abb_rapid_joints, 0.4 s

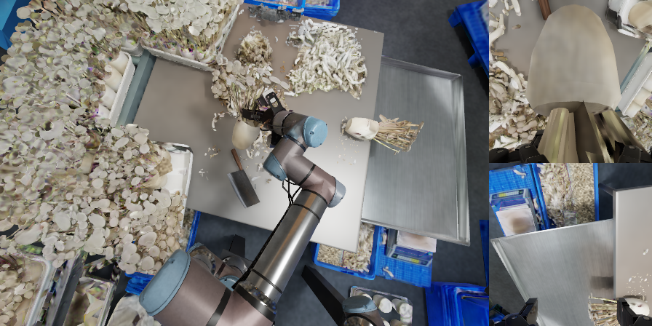R joints 45 -128 110 -94 -70 -41, 370 -358 428, 49 -1 -87, 0 100 -1, 87. L joints 75 -79 95 -113 -43 -34, 646 478 300, 27 69 -68, -47 71 53, 69. Camera 334 371 1026, 16 8 -98, 38 -92 -1
T_ROB_R: MoveAbsJ [45.1,-127.7,109.5,-93.5,-70.2,-40.7], vmax, fine, tool0;
T_ROB_R: g_MoveTo 87.1;
T_ROB_L: MoveAbsJ [75.5,-78.6,95.1,-113.4,-42.9,-33.6], vmax, fine, tool0;
T_ROB_L: g_MoveTo 68.9;

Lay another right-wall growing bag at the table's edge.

T_ROB_L: MoveAbsJ [67.2,-64.6,77.0,-106.8,-51.0,-13.7], vmax, fine, tool0;
T_ROB_L: g_MoveTo 29.4;
